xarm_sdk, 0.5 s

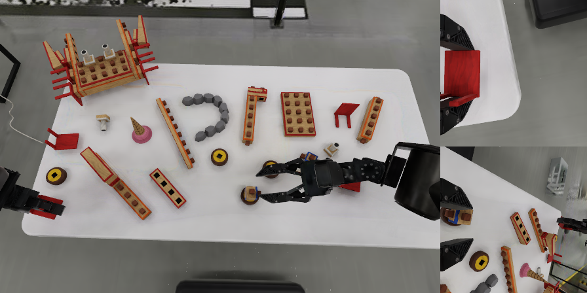R 380 -18 97, 1 82 -57, 97 13 20, 45. L 321 549 31, 0 0 -100, 22 98 0, 65. Camera 213 86 740, 39 1 -92, 2 -100 0
right.set_servo_cartesian([380.1, -18.4, 96.8, 160.7, -52.7, 113.2])
right.set_gripper_position(368)
left.set_servo_cartesian([321.3, 549.4, 31.0, 179.9, -0.1, 167.4])
left.set_gripper_position(538)

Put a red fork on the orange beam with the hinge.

right.set_servo_cartesian([394.3, -2.8, 106.7, 143.2, -37.8, 137.6])
right.set_gripper_position(434)
left.set_servo_cartesian([328.3, 511.5, 51.5, 180.2, 0.2, 145.0])
left.set_gripper_position(201)
